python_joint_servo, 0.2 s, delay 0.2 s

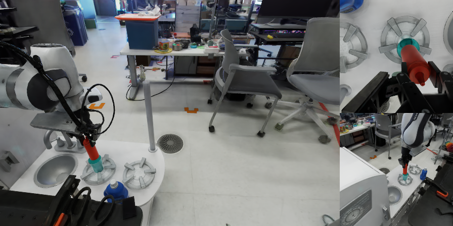R joints 0 50 0 -113 0 164 1, 569 4 167, -1 0 -100, 2 100 0, 35. Camera 194 -351 622, 79 11 -60, 14 -99 1
arm.servo_j([0.007, 0.874, -0.002, -1.980, -0.001, 2.856, 0.022])
arm.gripper.move(0.035)

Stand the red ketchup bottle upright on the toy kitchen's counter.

arm.servo_j([0.010, 0.814, -0.007, -2.037, -0.003, 2.838, 0.023])
arm.gripper.move(0.000)
